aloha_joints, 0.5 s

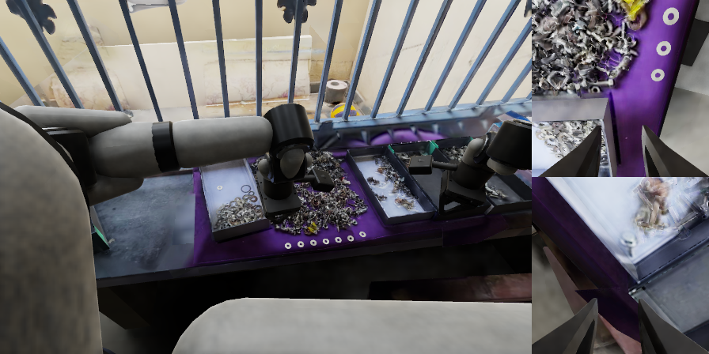R joints -20 80 -27 -128 -3 56 -66, 434 -343 74, 1 0 -100, 89 -46 1, 32. L joints -54 32 -69 -119 30 87 -23, 398 42 82, 5 1 -100, -97 -24 -5, 32. Torso joints 560. Base. Camera 62 61 549, 69 1 -72, 2 -100 1
[-0.936, 0.550, -1.200, -2.070, 0.523, 1.526, -0.397, 0.35, -0.348, 1.391, -0.467, -2.226, -0.046, 0.983, -1.157, 0.35, 0.560, 0.000, 0.000, 0.000]

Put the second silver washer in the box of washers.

[-0.839, 0.449, -1.215, -2.021, 0.618, 1.555, -0.223, 0.36, -0.348, 1.391, -0.467, -2.226, -0.046, 0.983, -1.157, 0.35, 0.560, 0.000, 0.000, 0.000]
